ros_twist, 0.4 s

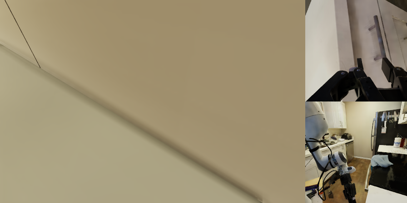R -209 -307 -23, -86 6 -51, 51 26 -82, 36. Camera -106 -1218 1119, 20 72 -66, 96 -26 0

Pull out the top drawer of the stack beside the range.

twist: {linear: {x: 0.015, y: 0.025, z: -0.028}, angular: {x: 0.09, y: -0.07, z: 0.05}}
gripper: {position: 0.036}
